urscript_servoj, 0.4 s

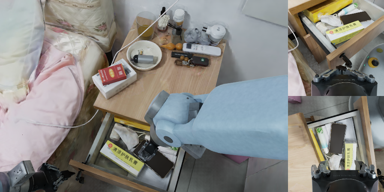R joints -93 -73 63 127 -43 29 -5, 333 -53 61, 12 16 -98, -83 56 -1, 75. L joints 88 24 -9 -134 -64 3 0, 268 194 -59, 28 -49 -82, -86 -51 1, 0. Camera 120 -25 791, 46 -2 -89, 0 -100 2
servoj([-1.6200, -1.2683, 1.0947, 2.2174, -0.7582, 0.5015, -0.0858]) # right
rq_move(71) # right
servoj([1.5405, 0.4201, -0.1615, -2.3321, -1.1172, 0.0532, -0.0079]) # left
rq_move(255) # left

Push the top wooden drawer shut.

servoj([1.6885, 0.3108, -0.4001, -2.2665, -1.1278, 0.1283, 0.0157]) # left
